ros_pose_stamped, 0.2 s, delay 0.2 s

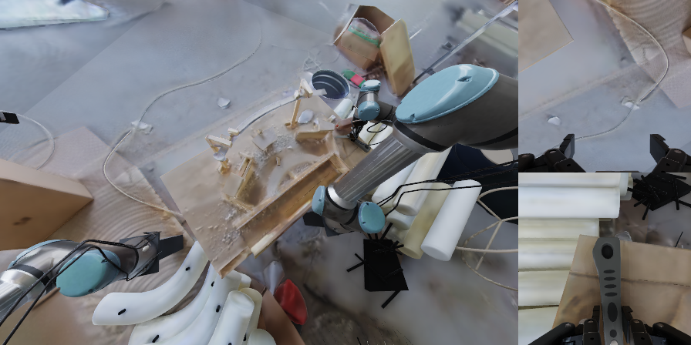R 435 -730 32, -38 -28 -88, -60 80 0, 28. L 380 534 434, 49 0 -87, 0 100 0, 88. Camera 74 -3 765, 29 -13 -95, -17 -98 9
right_pose: {position: {x: 0.4348, y: -0.7303, z: 0.0317}, orientation: {x: 0.305, y: -0.921, z: 0.077, w: 0.231}}
right_gripper: {position: 0.0282}
left_pose: {position: {x: 0.3799, y: 0.5339, z: 0.4344}, orientation: {x: 0.000, y: 0.967, z: 0.001, w: 0.254}}
left_gripper: {position: 0.0876}

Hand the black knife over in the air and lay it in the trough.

right_pose: {position: {x: 0.4241, y: -0.7129, z: 0.1208}, orientation: {x: 0.273, y: -0.931, z: 0.069, w: 0.233}}
right_gripper: {position: 0.0000}
